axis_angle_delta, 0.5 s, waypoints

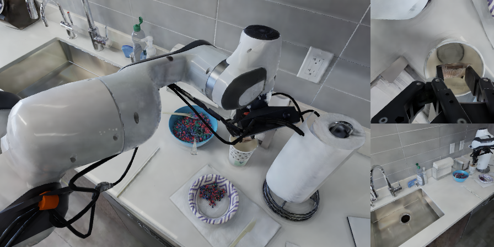R 736 -358 139, 6 -10 -99, -75 65 -11, 35. Camera 290 -451 724, 51 36 -78, 58 -81 0

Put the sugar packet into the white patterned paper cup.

position: 0.3 0.2 -2.9; rotation: -0.84 -0.54 -0.03 1.2; gripper: 0.0
